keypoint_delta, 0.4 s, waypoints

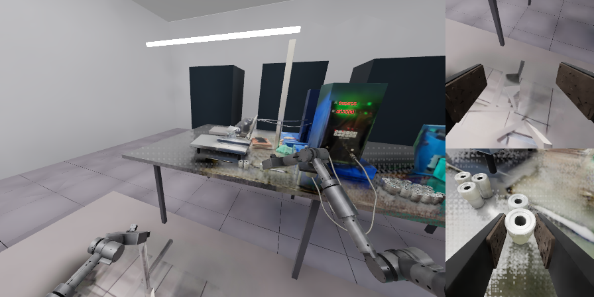R 268 393 786, -21 58 79, 97 0 26, 30. L -422 718 599, 3 68 73, 100 -4 0, 78. Base. Camera 445, 1 34 94, 100 -2 0

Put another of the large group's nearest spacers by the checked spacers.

R502513500484501497519500506
